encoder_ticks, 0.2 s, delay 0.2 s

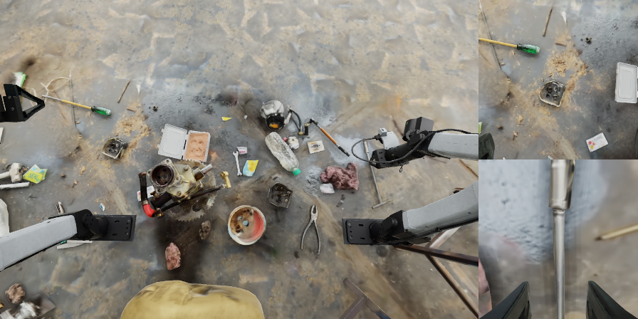R joints -19 110 43 -21 0 -27, 254 -533 54, 3 -1 -100, 14 -99 1, 40. L joints 12 76 98 -84 6 11, 274 485 440, 47 0 -88, 0 -100 0, 98. Camera 60 6 850, 24 0 -97, 2 -100 1
1832,3304,2538,1807,2045,1739,40,2183,2918,3168,1091,2114,2170,98

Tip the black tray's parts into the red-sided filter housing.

2043,3055,2384,1779,2036,1853,72,2183,2918,3168,1091,2114,2170,98
